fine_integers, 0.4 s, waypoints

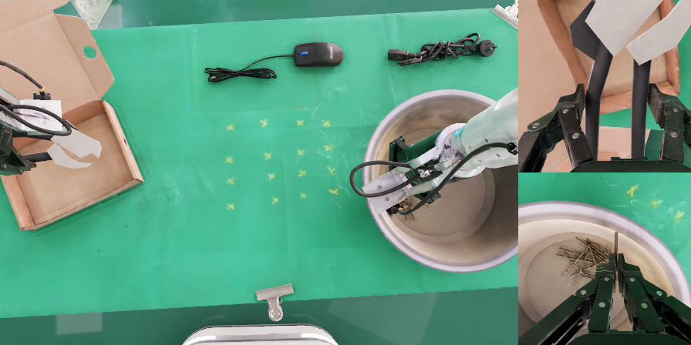R 367 -258 133, -2 11 -99, 86 51 4, 3. L 430 372 177, 2 4 -100, -99 -12 -2, 64. Camera 252 -20 953, 16 0 -99, -2 -100 0
36650,-25829,13330,-15232,-26683,-1316,350,43040,37193,17681,-23163,20547,244,6422

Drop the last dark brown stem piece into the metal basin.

36715,-30588,10303,-16086,-26151,-1453,0,43034,37206,17665,-23161,20547,228,2298
